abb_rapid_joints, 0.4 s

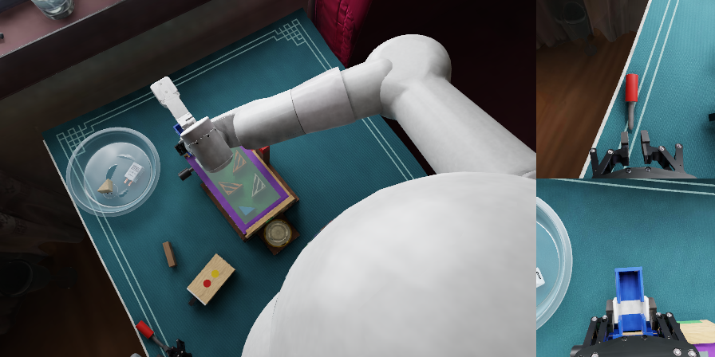R joints 69 8 -102 -75 125 10 -60, 499 49 82, 50 8 -86, 13 -99 -1, 38. L joints 73 58 20 -127 -49 -24 52, 101 329 48, 60 24 -76, 37 -93 0, 15. Camera 124 56 916, 22 -14 -97, -52 -86 0
T_ROB_R: MoveAbsJ [68.8,7.9,-101.6,-75.0,125.3,10.0,-59.7], vmax, fine, tool0;
T_ROB_R: g_MoveTo 37.8;
T_ROB_L: MoveAbsJ [73.3,57.7,20.0,-127.1,-48.8,-24.4,52.3], vmax, fine, tool0;
T_ROB_L: g_MoveTo 14.6;

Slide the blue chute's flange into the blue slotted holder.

T_ROB_R: MoveAbsJ [67.8,7.4,-102.2,-73.6,124.5,9.6,-58.6], vmax, fine, tool0;
T_ROB_R: g_MoveTo 26.7;
T_ROB_L: g_MoveTo 14.1;
